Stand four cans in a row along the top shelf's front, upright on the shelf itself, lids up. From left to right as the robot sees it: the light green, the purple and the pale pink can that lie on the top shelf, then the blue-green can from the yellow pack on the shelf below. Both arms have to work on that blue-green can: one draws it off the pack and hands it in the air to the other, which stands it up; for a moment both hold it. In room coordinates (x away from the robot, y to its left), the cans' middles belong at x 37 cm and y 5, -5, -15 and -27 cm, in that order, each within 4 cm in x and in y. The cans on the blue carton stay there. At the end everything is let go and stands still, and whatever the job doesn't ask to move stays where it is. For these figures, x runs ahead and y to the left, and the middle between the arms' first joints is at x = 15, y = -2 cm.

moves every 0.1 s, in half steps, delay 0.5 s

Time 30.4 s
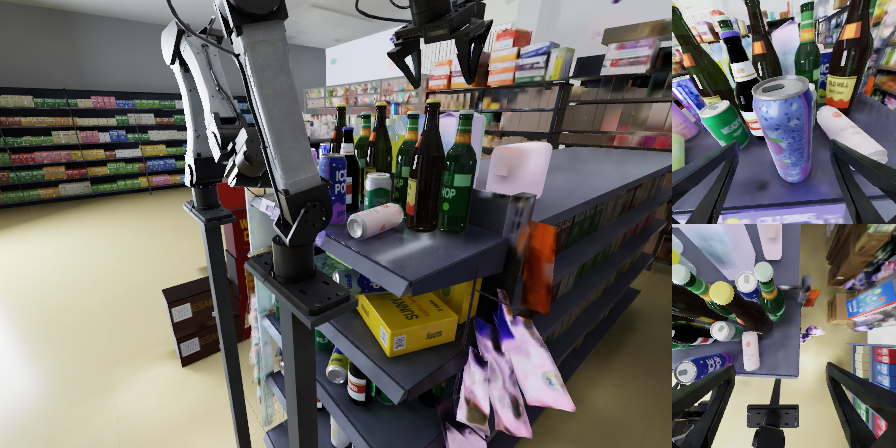C519 R541487392536588530563501422098 L483534426582519554553514416096

L448524562469490502500
L457524562469488502500
L464522569470478503490
L468520578473470506489
L476518571478470506494
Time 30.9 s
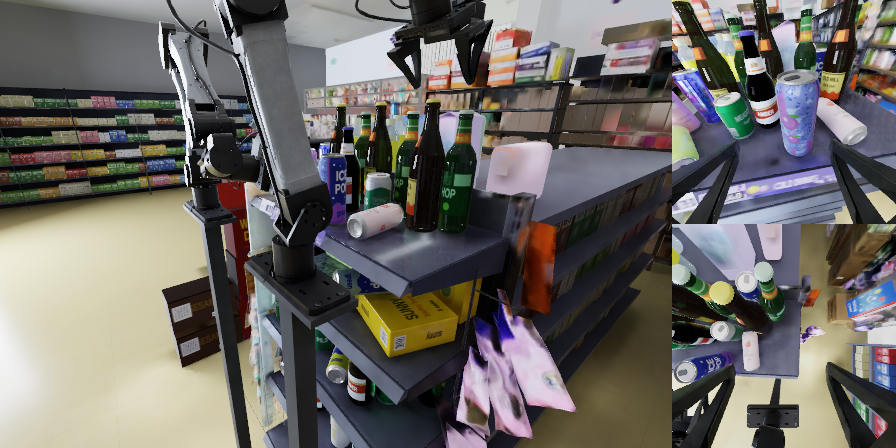C519 R541487392536588530563501422098 L471533430585524547547507412096

L475518574479466507500
L473516582483462510500
L470514584484458512500
L468514581484456512500
L468514576485456513500
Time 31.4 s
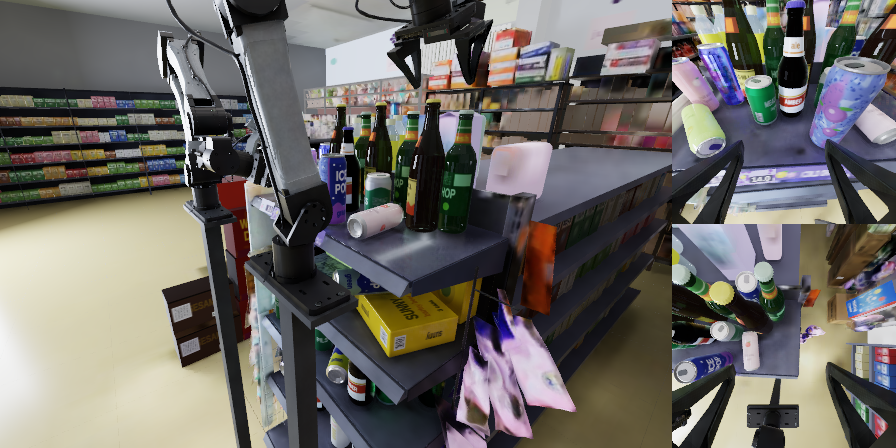C519 R541487392536588530563501422098 L464535443577534554558498418086

L469510571484456512500
L473508562485458511500
L480506550486464508500
L487506537490474506500
L492508530491478508500
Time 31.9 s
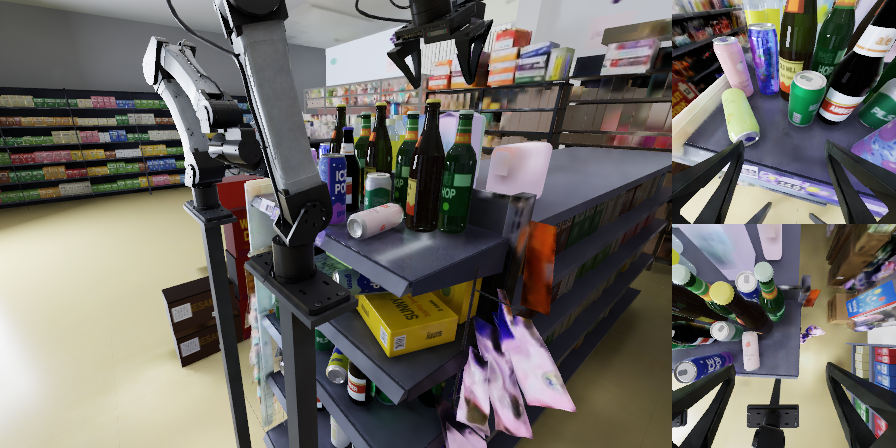C519 R541487392536588530563501422098 L458537461555545571580497440086

L496508525491480505500
L500508521492482502500
L501506518493486504500
L506506515494488501500
L510506513494488501500
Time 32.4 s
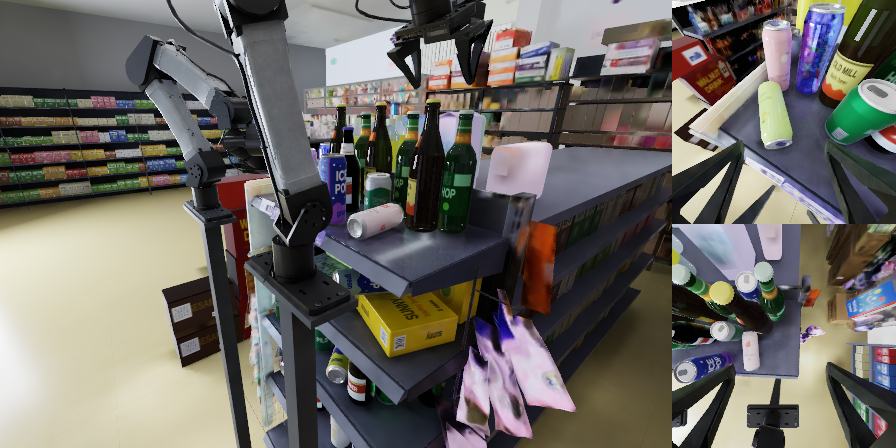C519 R541487392536588530563501422098 L453539472532553578593500462086

L510508513495488503500
L510506513496490500500
L509502508497492499500
L507500505
L506498503
